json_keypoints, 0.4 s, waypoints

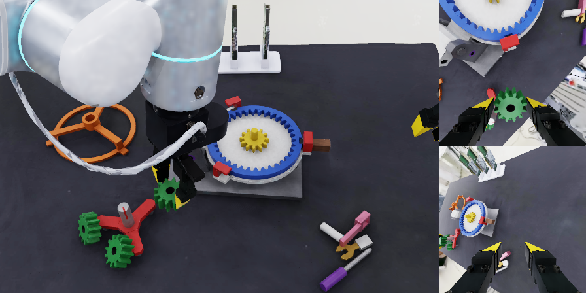R 589 -322 169, 21 41 -89, 8 -91 -40, 39. L 539 95 123, -11 14 -98, -84 -54 1, 53. Camera 128 17 686, 66 0 -75, -4 -100 -3
{"right": {"points": [564.3, -371.8, 275.8, 586.8, -295.5, 181.2, 591.6, -349.5, 157.3]}, "left": {"points": [551.3, 77.8, 241.1, 507.7, 74.9, 123.4, 569.3, 114.9, 122.6]}}

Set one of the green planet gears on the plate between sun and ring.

{"right": {"points": [564.3, -372.1, 275.6, 586.8, -295.3, 181.2, 591.6, -350.0, 157.0]}, "left": {"points": [613.5, -6.9, 285.9, 587.5, -5.7, 167.6, 609.0, 18.6, 167.6]}}
